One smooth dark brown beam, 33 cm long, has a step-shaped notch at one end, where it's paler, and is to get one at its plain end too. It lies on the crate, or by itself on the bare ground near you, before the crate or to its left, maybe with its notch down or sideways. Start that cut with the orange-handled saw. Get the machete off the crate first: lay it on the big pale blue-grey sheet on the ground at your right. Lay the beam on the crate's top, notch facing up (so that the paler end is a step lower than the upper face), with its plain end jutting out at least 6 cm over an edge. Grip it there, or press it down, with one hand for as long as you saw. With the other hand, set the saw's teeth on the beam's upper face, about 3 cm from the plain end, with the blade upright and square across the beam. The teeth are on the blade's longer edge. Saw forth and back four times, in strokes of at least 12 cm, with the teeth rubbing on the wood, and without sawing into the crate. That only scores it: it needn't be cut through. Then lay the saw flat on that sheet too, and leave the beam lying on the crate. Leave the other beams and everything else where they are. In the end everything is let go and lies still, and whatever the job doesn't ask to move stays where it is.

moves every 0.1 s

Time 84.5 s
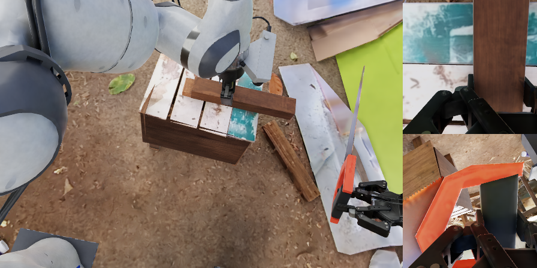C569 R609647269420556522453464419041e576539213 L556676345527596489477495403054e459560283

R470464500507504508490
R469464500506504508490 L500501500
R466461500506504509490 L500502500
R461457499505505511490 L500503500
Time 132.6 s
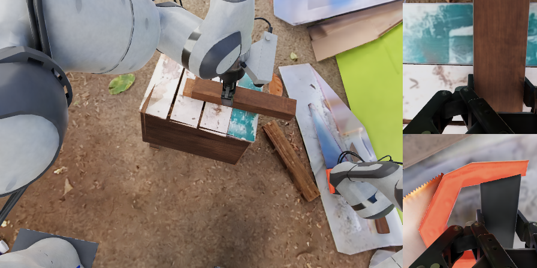C569 R695750287521598503484507401040e628595255 L556676345526596489477495403054e459560282

R503513502 L500498500
R502514502 L500498500
R502515502 L500498500
R502516502 L500498500
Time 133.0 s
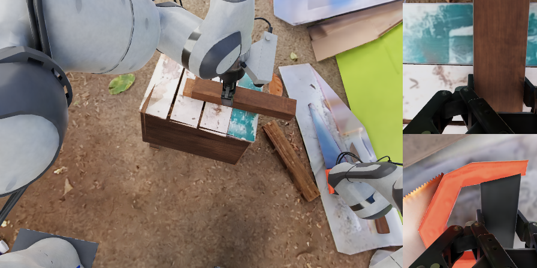C569 R696751287521598503484507402040e628597255 L556676345526596489477495403054e459560282

R502516502 L500498500
R501517502 L500498500
R501517502 L500498500
R501517502 L500498500
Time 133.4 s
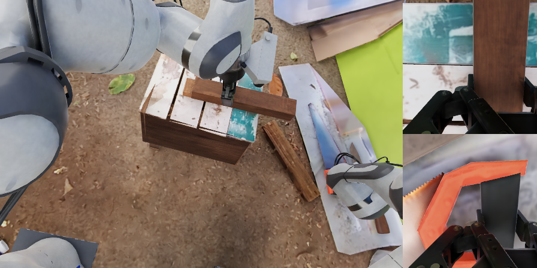C569 R696754287521598503484507401040e629599255 L556676345526596489477495403054e459560282

R501517502 L500498500
R501518503 L500498500
R500500500 L500498500
L500498500
L500498500
L500498500
R500500500500500500517 L500498500500500500530
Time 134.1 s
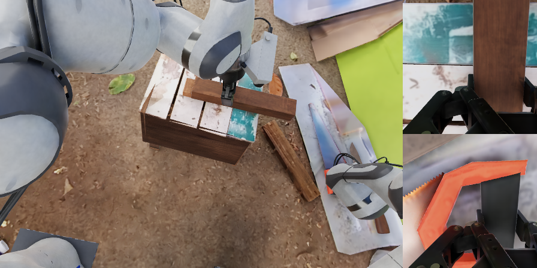C569 R696754287522598503484507401040e629600255 L556676345526596489477495403054e459560282

R500500500500500500517 L500498500500500500530
R500500500500500500517 L500498500500500500530
R499500499500500500512 L500496503500499499523
R498501499 L498495507501498499514
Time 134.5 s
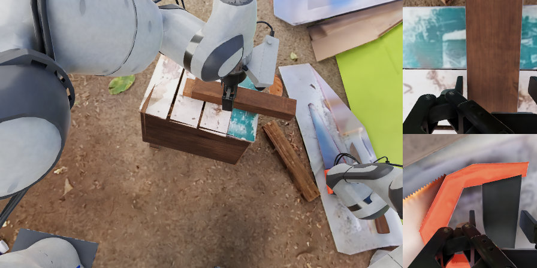C569 R696754287522597504485507401057e629600255 L557677343526596488476494403081e460560282

R498501499 L497495508501498499506
R498501499 L498495508
R498501499 L499495506
R495488498 L497483505
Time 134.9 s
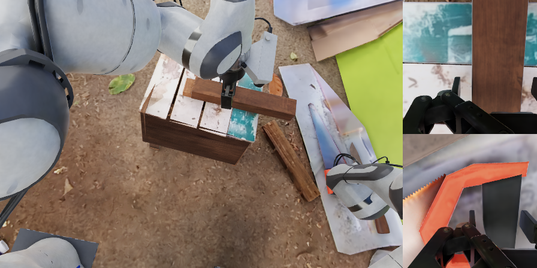C569 R696754287522597504484507402057e629599255 L556676345526596489477495403084e459559281

R492475497 L494472505
R490461497 L491462504
R489452496 L490456501
R489447495 L491453498499503500500
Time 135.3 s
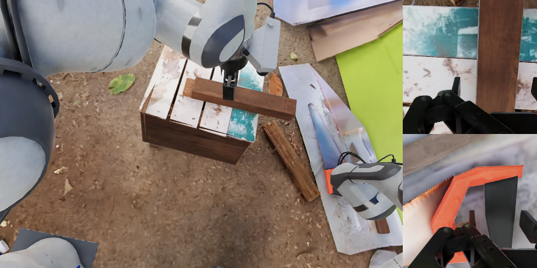C569 R696745288523597505485509402057e628592254 L554665347527596490480496402084e458555277

R488447494 L494454496499503500500
R488448492498500502500 L496455496499504500500
R488449492497500502500 L497456496499504500500
R489463491497500502500 L498470496499504500500
